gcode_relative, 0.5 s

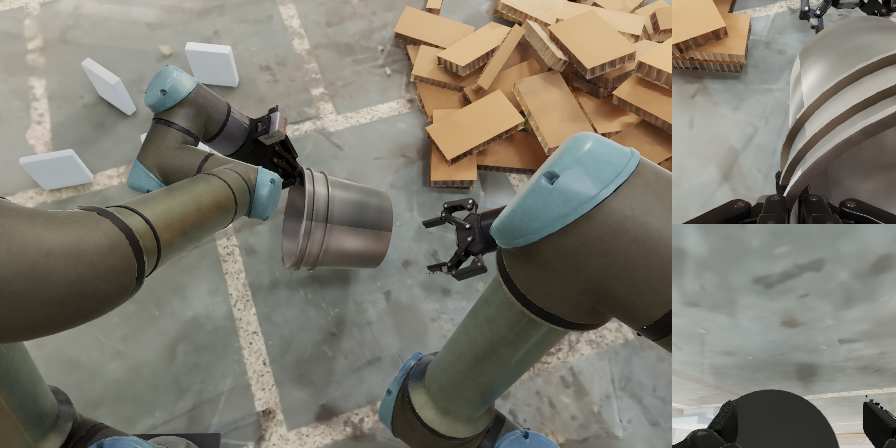R 401 -192 91, 0 85 -53, -100 0 0, 87. L 517 40 154, -4 -62 -79, -100 6 0, 7. Camera -4 -18 1017, 44 0 -90, -1 -100 0

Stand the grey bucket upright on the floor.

T1 G91 G1 X-5.0 Y-12.5 Z25.8
T2 G91 G1 X5.9 Y2.2 Z5.8 A4.8 B-0.1 C0.1 S0.0
